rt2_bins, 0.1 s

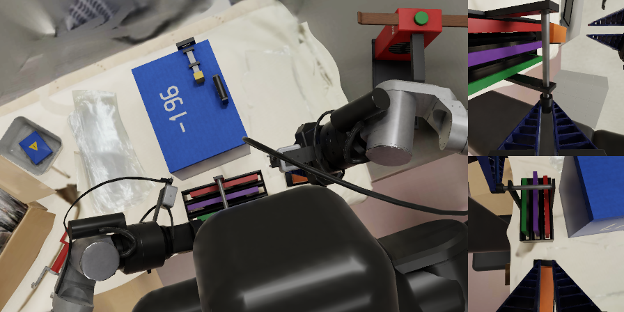R 228 -137 147, 2 54 -84, 100 -4 0, 18. L 141 11 115, -5 -89 -46, -1 -46 89, 17. Camera 125 9 1110, 16 -5 -99, -30 -95 0

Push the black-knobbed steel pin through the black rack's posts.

0 128 128 128 128 128 128 213 130 128 128 128 128 128 255
